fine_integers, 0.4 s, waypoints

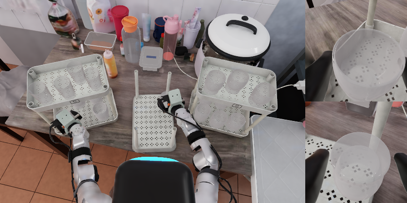R 485 -77 116, 85 31 -42, 34 -94 0, 71. L 393 398 81, 64 67 -37, 72 -69 0, 69. Camera -4 6 907, 51 -1 -86, 1 -100 2
48454,-7683,11611,-24614,-4393,-15788,7106,39269,39775,8081,-21083,-8956,-14280,6871

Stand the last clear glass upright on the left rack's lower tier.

48742,-7563,11075,-24644,-4399,-15783,6909,39491,39413,7171,-21043,-8849,-14344,5797
